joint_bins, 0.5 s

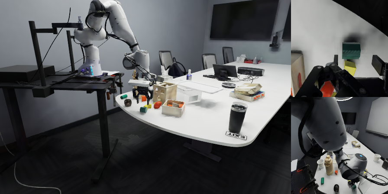R joints -45 47 7 -113 -16 160 -103, 469 -342 67, 1 0 -100, -97 23 -1, 69. Camera 612 -1441 490, -11 94 -32, 99 11 0

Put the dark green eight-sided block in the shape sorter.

129 128 127 128 130 128 127 203
